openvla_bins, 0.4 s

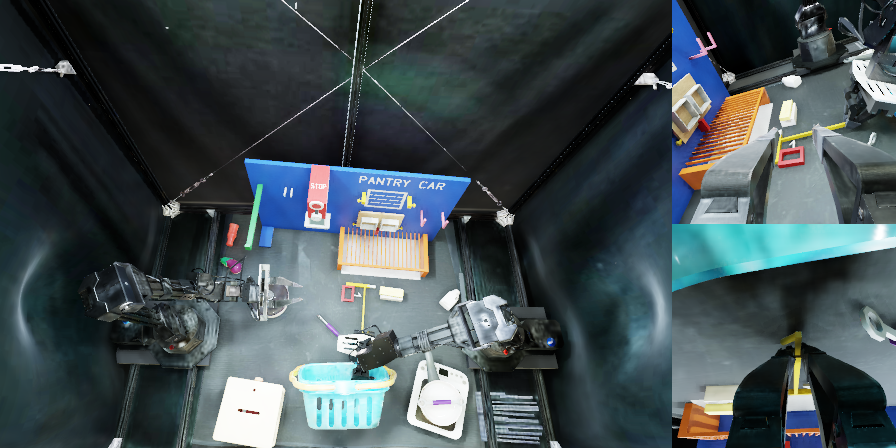R 80 338 1208, 1 2 100, -99 -13 2, 4. L -103 190 1086, 100 4 9, -3 98 -19, 25. Camera 1244, 5 -44 -89

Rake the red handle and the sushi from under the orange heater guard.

125 101 112 134 128 103 0 128 128 128 128 128 128 108
